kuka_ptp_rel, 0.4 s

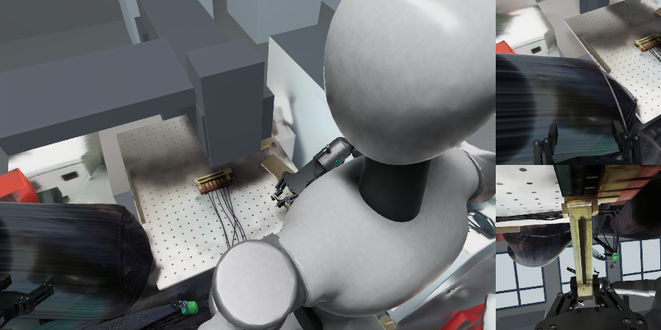R joints 86 66 -126 -119 -125 15 -27, 250 -12 113, -6 93 -37, -100 -6 -1, 18. L joints 75 51 -82 -95 -49 18 -72, 257 529 228, 72 -41 -56, -49 -87 0, 70. Camera -132 297 816, 56 -32 -76, -49 -87 0

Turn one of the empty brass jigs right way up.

R: PTP_REL {A1 -0.92, A2 0.66, A3 -0.23, A4 0.96, A5 0.03, A6 2.69, A7 -0.69}
R: GRIP(15.5)
